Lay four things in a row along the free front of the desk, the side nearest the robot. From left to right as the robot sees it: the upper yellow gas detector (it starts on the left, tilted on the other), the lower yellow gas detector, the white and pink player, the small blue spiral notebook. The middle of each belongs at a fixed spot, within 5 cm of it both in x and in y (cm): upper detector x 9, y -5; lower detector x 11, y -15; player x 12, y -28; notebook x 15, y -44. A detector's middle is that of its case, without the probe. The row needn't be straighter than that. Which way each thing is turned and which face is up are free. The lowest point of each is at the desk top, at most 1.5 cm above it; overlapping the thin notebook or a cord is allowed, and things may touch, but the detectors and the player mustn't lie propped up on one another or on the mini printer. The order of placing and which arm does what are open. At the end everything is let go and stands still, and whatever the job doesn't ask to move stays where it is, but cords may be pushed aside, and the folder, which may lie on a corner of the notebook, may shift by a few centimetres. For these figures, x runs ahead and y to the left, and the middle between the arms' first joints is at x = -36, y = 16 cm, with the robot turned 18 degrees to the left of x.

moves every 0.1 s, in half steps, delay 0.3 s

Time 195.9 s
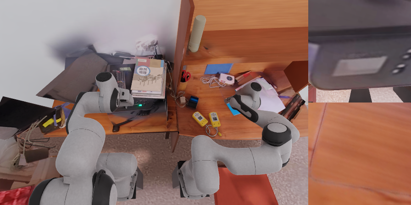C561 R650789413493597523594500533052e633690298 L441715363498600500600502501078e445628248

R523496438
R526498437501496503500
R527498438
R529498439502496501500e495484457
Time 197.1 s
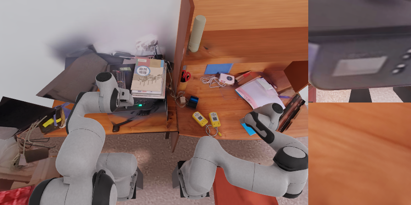C561 R668789376491597523592499540052e632684271 L441715363498600500600502501078e445628248

R496498503
hold
hold
hold
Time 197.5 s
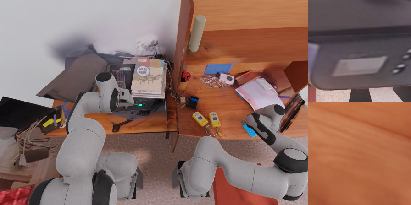C561 R669789374491597523591499541052e632684269 L441715363498600500600502501078e445628248

hold
R497474505
R495448513
R483422545502504501526
R473418574505508503526
R462454609512514504515
R462490622513520505500
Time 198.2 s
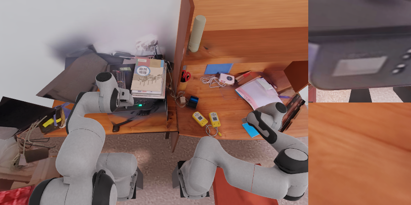C561 R668781377490597523592499540057e631681270 L441715363498600500600502501078e445628248

R462512631516522504500
R465510630514520503500
R468500628515520501500
R466500628515520501500
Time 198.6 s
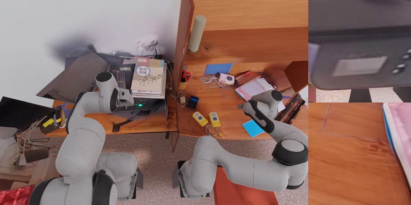C561 R660772399490594532596500529075e632680280 L441715363498600500600502501078e445628248

R467506622514520503500
R470506615514518503500
R483502586511514501500
R487504561509510500500
